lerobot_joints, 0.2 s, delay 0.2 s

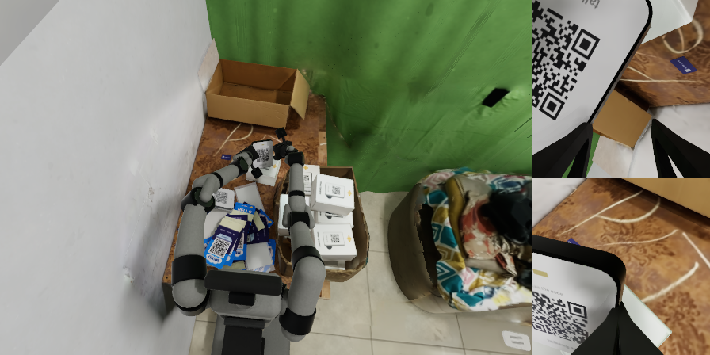R joints -43 -13 8 -53 -20 40 -46, 712 -37 198, 56 58 -60, 61 -77 -18, 0. L joints -85 6 -105 -49 -13 9 -27, 659 86 208, 70 7 -71, -47 80 -38, 47. Camera -118 -45 1298, 51 2 -86, 8 -100 2
{"right_j1.pos": -42.5, "right_j2.pos": -12.8, "right_j3.pos": 8.5, "right_j4.pos": -52.6, "right_j5.pos": -20.0, "right_j6.pos": 40.4, "right_j7.pos": -46.4, "right_grip.pos": 0, "left_j1.pos": -84.6, "left_j2.pos": 6.1, "left_j3.pos": -105.5, "left_j4.pos": -48.5, "left_j5.pos": -13.1, "left_j6.pos": 9.0, "left_j7.pos": -26.9, "left_grip.pos": 52}

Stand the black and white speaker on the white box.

{"right_j1.pos": -42.4, "right_j2.pos": -14.2, "right_j3.pos": 8.9, "right_j4.pos": -50.3, "right_j5.pos": -20.0, "right_j6.pos": 37.6, "right_j7.pos": -47.1, "right_grip.pos": 0, "left_j1.pos": -83.2, "left_j2.pos": 4.6, "left_j3.pos": -105.3, "left_j4.pos": -48.2, "left_j5.pos": -13.9, "left_j6.pos": 9.7, "left_j7.pos": -25.5, "left_grip.pos": 54}
